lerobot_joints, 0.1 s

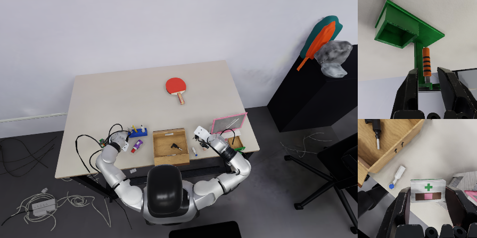R joints -62 -79 46 -16 60 72 26, 308 -188 124, 44 24 -86, 73 -65 20, 40. L joints -91 57 -126 24 4 18 -59, 344 346 74, 20 62 -76, -95 31 1, 23. Camera -134 -40 1051, 54 -2 -84, -5 -100 -1
{"right_j1.pos": -61.9, "right_j2.pos": -79.0, "right_j3.pos": 46.5, "right_j4.pos": -16.4, "right_j5.pos": 59.6, "right_j6.pos": 71.6, "right_j7.pos": 26.2, "right_grip.pos": 47, "left_j1.pos": -91.0, "left_j2.pos": 57.3, "left_j3.pos": -126.3, "left_j4.pos": 24.5, "left_j5.pos": 3.7, "left_j6.pos": 17.6, "left_j7.pos": -59.2, "left_grip.pos": 27}

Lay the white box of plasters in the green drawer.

{"right_j1.pos": -56.9, "right_j2.pos": -85.2, "right_j3.pos": 44.2, "right_j4.pos": -13.3, "right_j5.pos": 60.2, "right_j6.pos": 66.5, "right_j7.pos": 24.9, "right_grip.pos": 0, "left_j1.pos": -91.0, "left_j2.pos": 57.3, "left_j3.pos": -126.3, "left_j4.pos": 24.5, "left_j5.pos": 3.7, "left_j6.pos": 17.6, "left_j7.pos": -59.2, "left_grip.pos": 29}
